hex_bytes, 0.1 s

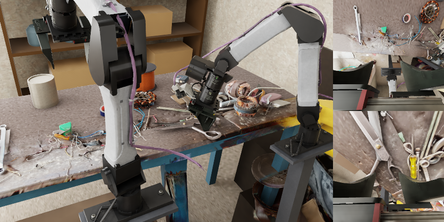R 140 559 923, -32 95 7, 23 0 97, 72. L -257 264 764, -22 88 43, 89 0 46, 87. Camera 570, 0 48 88, 100 0 0

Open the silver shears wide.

8067FF8008008008001AC800800800800800800000
